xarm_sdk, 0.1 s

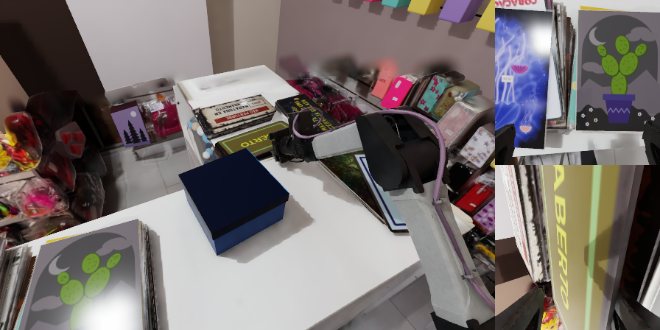R 649 -305 34, 84 12 -54, -53 -7 -84, 44. L 275 352 311, 45 -1 -89, 0 -100 1, 90. Camera 72 22 568, 67 -27 -69, -38 -93 0
right.set_servo_cartesian([648.6, -304.9, 34.3, -122.5, 0.5, -82.2])
right.set_gripper_position(413)
left.set_servo_cartesian([275.1, 352.0, 311.1, 179.2, -26.5, 0.1])
left.set_gripper_position(850)

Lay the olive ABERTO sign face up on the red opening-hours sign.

right.set_servo_cartesian([612.4, -313.4, 46.0, -128.3, 0.3, -82.1])
right.set_gripper_position(418)
left.set_servo_cartesian([275.1, 352.0, 311.2, 179.2, -26.5, 0.1])
